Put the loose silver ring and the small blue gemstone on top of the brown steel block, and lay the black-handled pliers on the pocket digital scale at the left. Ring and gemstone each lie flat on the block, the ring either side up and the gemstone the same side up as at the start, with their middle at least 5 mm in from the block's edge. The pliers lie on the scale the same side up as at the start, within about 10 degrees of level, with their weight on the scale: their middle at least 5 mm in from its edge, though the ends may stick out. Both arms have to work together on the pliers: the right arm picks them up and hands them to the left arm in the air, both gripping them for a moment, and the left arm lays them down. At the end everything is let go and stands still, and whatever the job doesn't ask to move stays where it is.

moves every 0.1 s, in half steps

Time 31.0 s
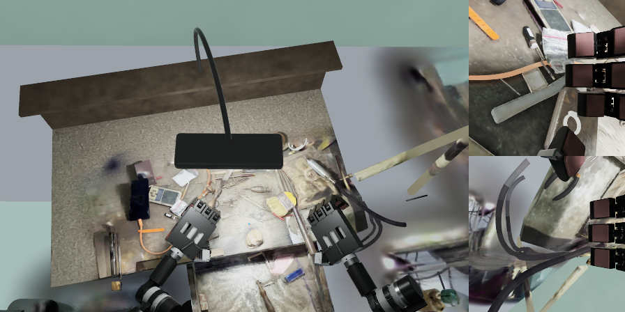C564 R582841348449580530537489592063e638784224 L473852354575565511516498401024e395789246

L500506500
L500506500
hold
L499502502
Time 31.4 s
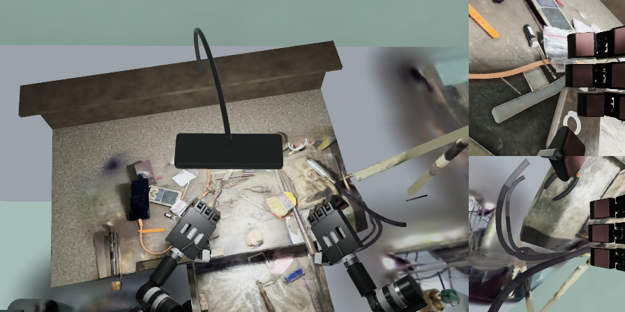C564 R582841348449580530537489592063e638784224 L473853354575565511516498401024e395789246

L499504502
hold
hold
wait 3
L500500500500500500512
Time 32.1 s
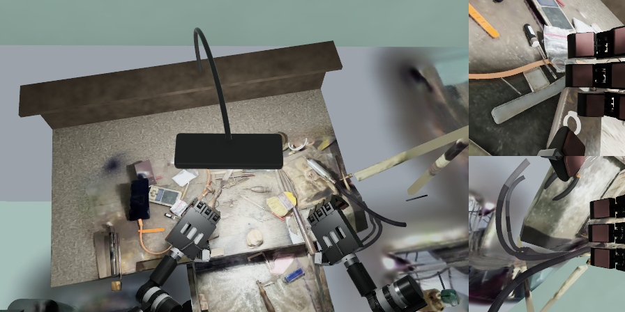C564 R582841348449580530537489592063e638784224 L473854354575565511516499401028e395789247

L500500500500500500512
L500496500500500500507
L500494500
L500484500
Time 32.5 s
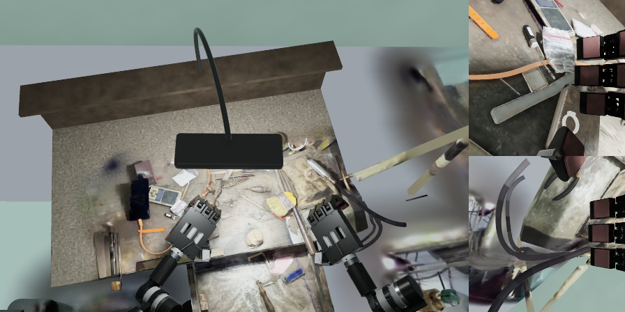C564 R582841348449580530537489592063e638784224 L473852354575565511516498401040e395789246

L500474500
L506476497497502501514
L516482496496502500514
L519482495494502499500
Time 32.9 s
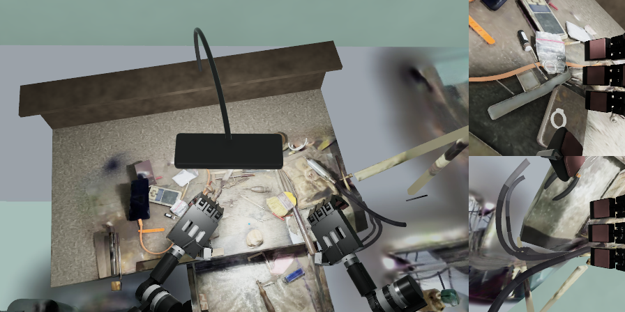C564 R582841348449580530537489592063e638784224 L475848353575565508515496401054e395788244

L519480495494502499500
L518480497494502499500
L519482495494502499500
L521486496494502499500
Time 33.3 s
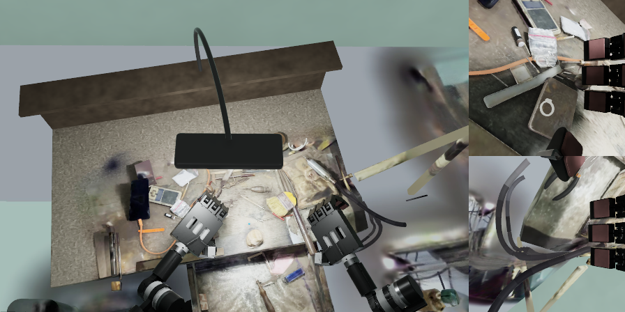C564 R582841348449580530537489592063e638784224 L480844352576565504513491401053e398788242

L525490494491504499500
L525490494489504498500
L525490494489504498500
L525490494489504498500
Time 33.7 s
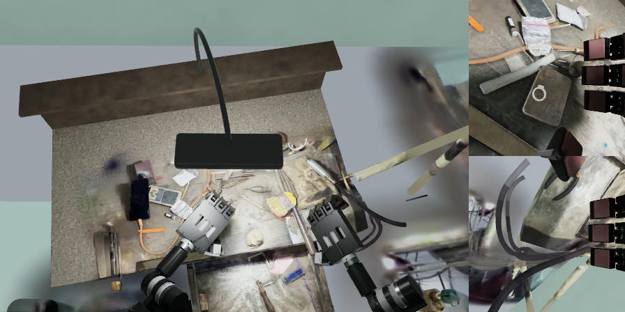C564 R582841348449580530537489592063e638784224 L485842350576565496509482402053e402788242

L523492493491504499500
L524492495491504499500
L525494496489504498500
L527494497489504498500
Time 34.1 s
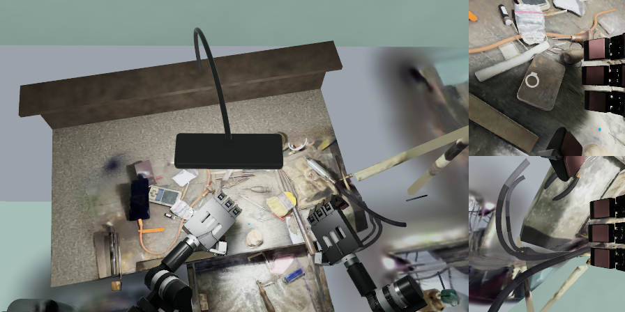C564 R582841348449580530537489592063e638784224 L491841349576563488506474403053e407787244

L527494497489504498500
L525494496489504498500
L523496497491502499500
L522498501491502499516
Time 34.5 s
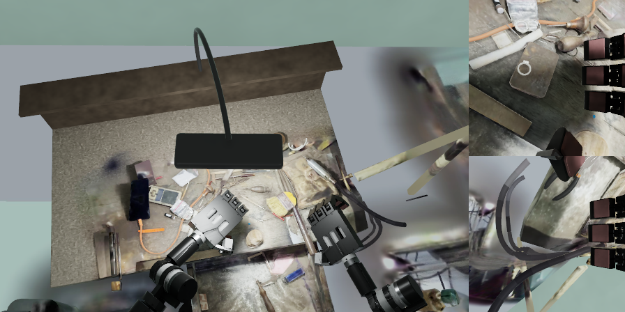C564 R582841348449580530537489592063e638784224 L496840348576562481503467406059e412787246

L526500504489504498516
L527500505489504498500
L527500505491504499500
L525500505491504499500
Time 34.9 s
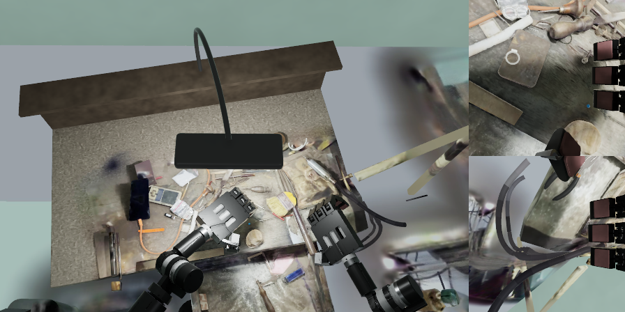C564 R582841348449580530537489592063e638784224 L502841349576559474500459409069e416785251

L521500503491502499500
L517500503494502499500
L514506504
L510510506497502501500
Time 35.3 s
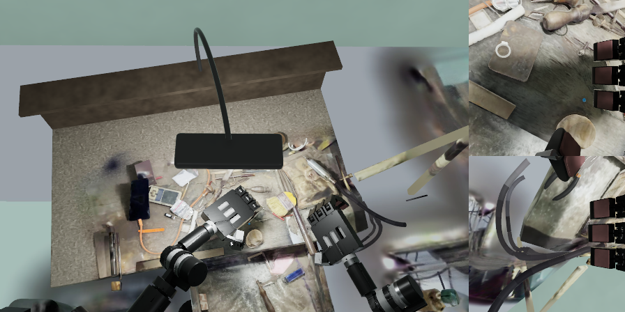C564 R582841348449580530537489592063e638784224 L505842349576558470499455411069e419784255

L511510504496502500500
L511508504
L507508504497502501500
L507508504
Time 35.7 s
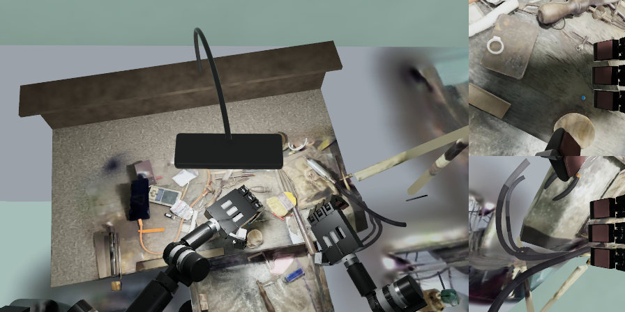C564 R582841348449580530537489592063e638784224 L507844350576557468497453412069e419784259

L507506504498500499500
L506506501
L506504501497500501500
L506504501
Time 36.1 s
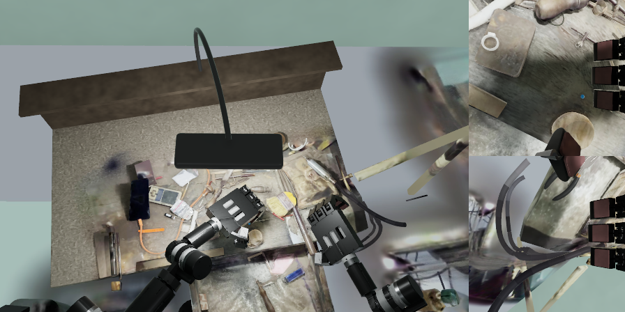C564 R582841348449580530537489592063e638784224 L509845351576556467497451413069e420783260

L505504503498502499500
L503504502
L502504504
L503504502
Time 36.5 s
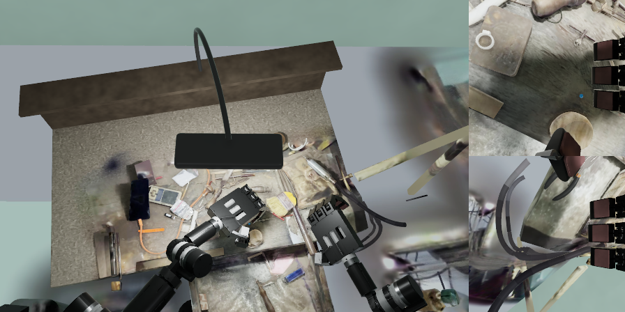C564 R582841348449580530537489592063e638784224 L510846351576555466496451413069e420783262

L503502502498500499500
hold
L500502500
L498504499
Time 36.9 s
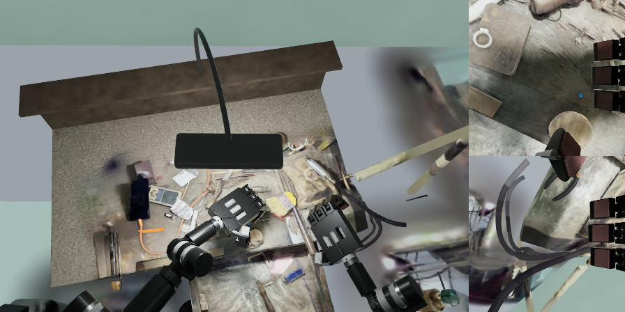C564 R582841348449580530537489592063e638784224 L510846351576555465496450413069e420783263

L500506500
L500506500
L500504500
L500504500
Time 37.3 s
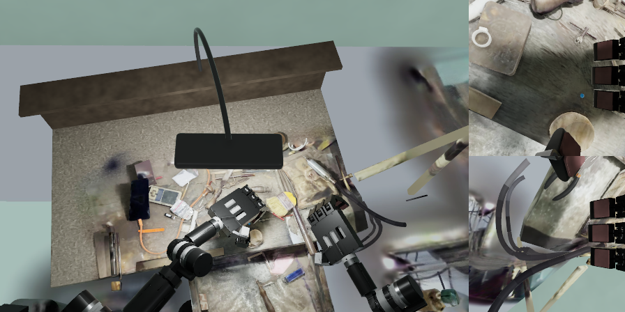C564 R582841348449580530537489592063e638784224 L510847351576555465496450413069e420783263

L500506500
L500506500
hold
hold
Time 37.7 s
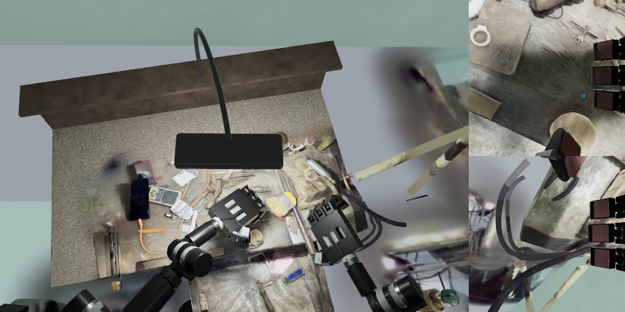C564 R582841348449580530537489592063e638784224 L510848351576555465496450413069e420783264

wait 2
L500504500
L497506501
L497506501
L500504500
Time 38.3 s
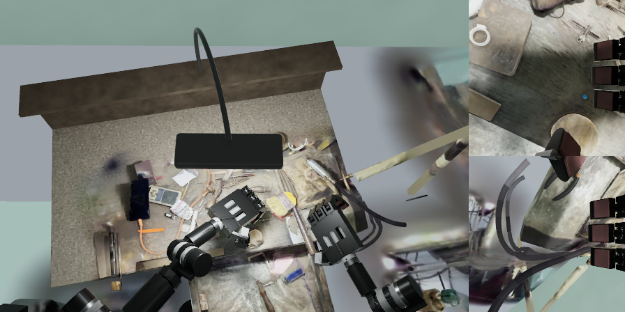C564 R582841348449580530537489592063e638784224 L510849351576555465496450413069e419783264

L500502500
L498504499
L498504499
L500504500
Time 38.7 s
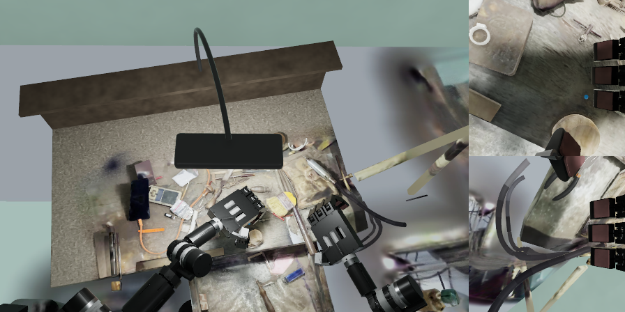C564 R582841348449580530537489592063e638784224 L510850351576555465496450413069e419783265

L499504502
L499504502
L500504500
L500504500
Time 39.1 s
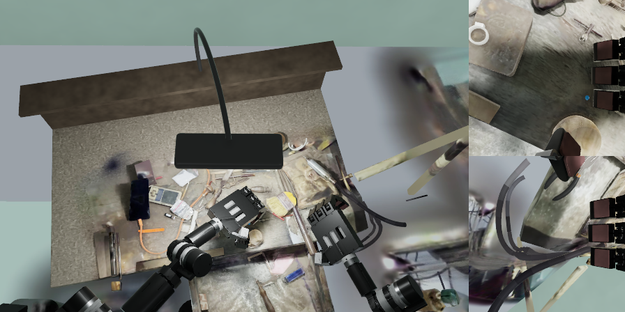C564 R582841348449580530537489592063e638784224 L510851351576555465496450413069e418783265

L500504500
L498504499
L498504499
L500504500
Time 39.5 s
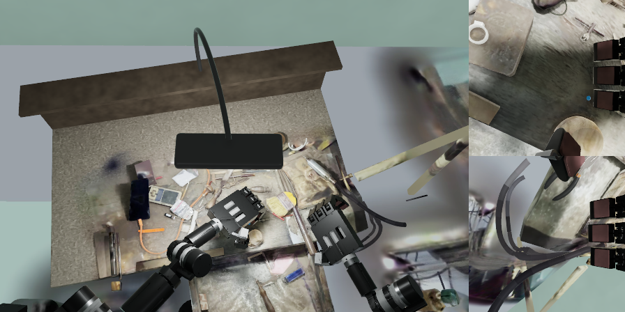C564 R582841348449580530537489592063e638784224 L509851351576555465496450413069e418783265

hold
hold
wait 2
L499502497502500504500
L499504495506498506500
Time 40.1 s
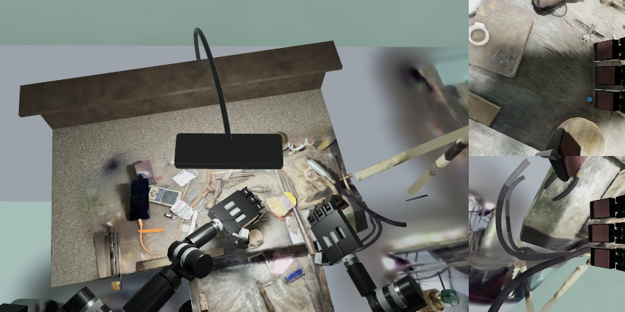C564 R582841348449580530537489592063e638784224 L509852351575557466497452412069e419783265

L500502493
L495500493
L494500494
L495502497
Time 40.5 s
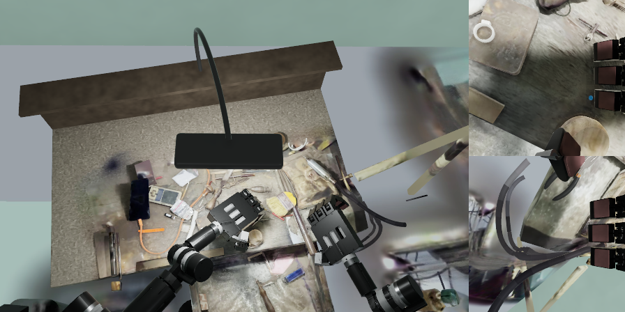C564 R582841348449580530537489592063e638784224 L509852350575557467498452412069e419783262

L495502497
L495500497
L495500497
L495500497
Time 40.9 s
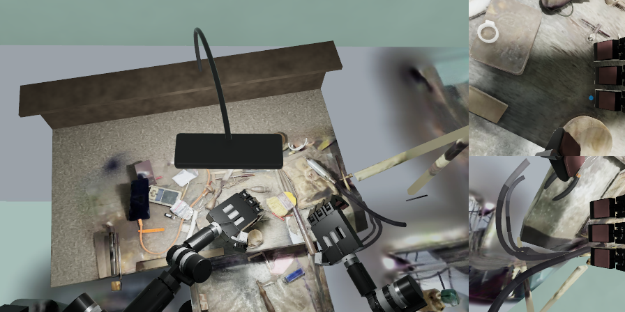C564 R582841348449580530537489592063e638784224 L508852349575557467498452412069e418784261

L495500497
L495502497
L497502498
L497500498
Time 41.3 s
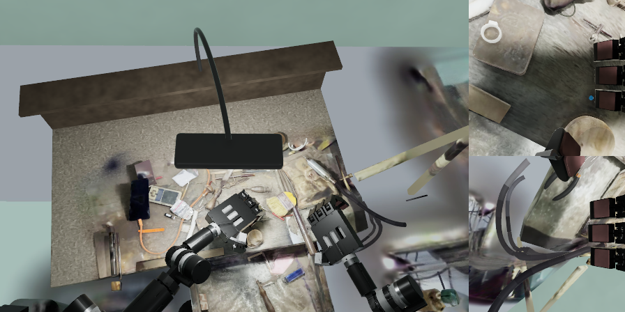C564 R582841348449580530537489592063e638784224 L507852349575557467498452412069e418784261

L495500497
L495500497
L495500497
L497500498
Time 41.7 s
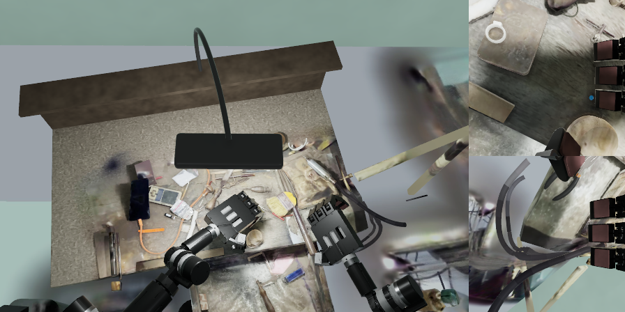C564 R582841348449580530537489592063e638784224 L506852348575557467498452412069e417784260

L497500498
hold
hold
hold
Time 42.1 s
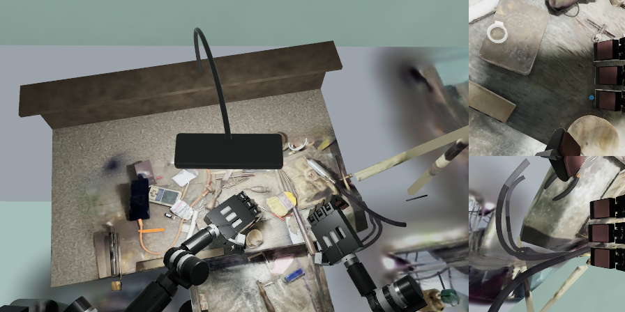C564 R582841348449580530537489592063e638784224 L506852348575557467498452412069e417784259

hold
hold
hold
L493500496
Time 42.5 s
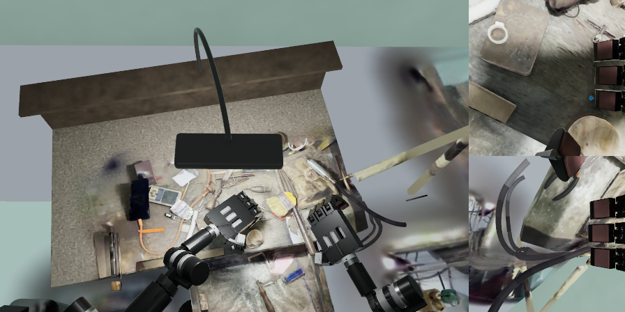C564 R582841348449580530537489592063e638784224 L506852348575558467498452412069e417784259

L485500489
L483502485
L485502486
L484500488
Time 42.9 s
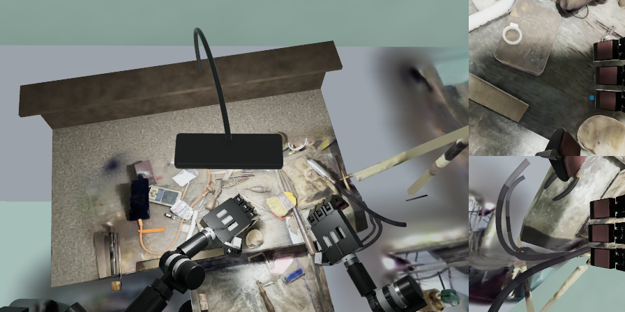C564 R582841348449580530537489592063e638784224 L502852345575558467498453412069e414786256

L482500487
L483500485
L485502486
L482502487
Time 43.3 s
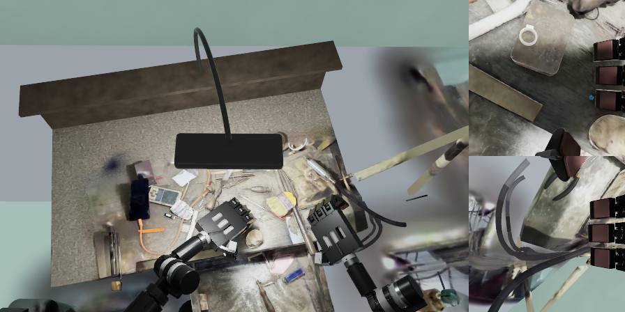C564 R582841348449580530537489592063e638784224 L499852342575558467498453412069e411786253

L482500487
L487500490
L492500493
L496500495
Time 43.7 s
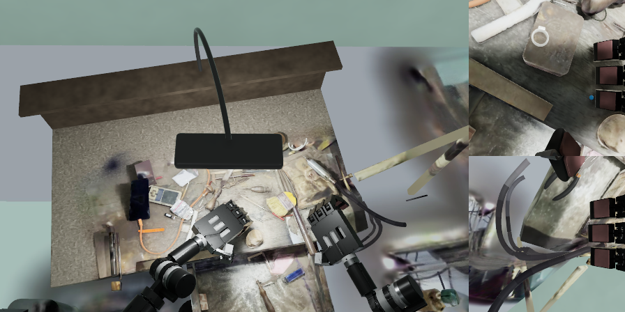C564 R582841348449580530537489592063e638784224 L496852340575558467498452412069e408787250

L497500498
L500498500
L503494502
L504486505
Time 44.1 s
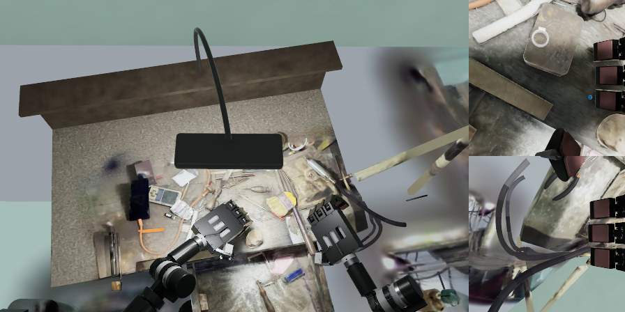C564 R582841348449580530537489592063e638784224 L496851340575558467498452412069e409787250

L502480504
L507486511506500497481
L513494521512500495481
L512498523512500495500
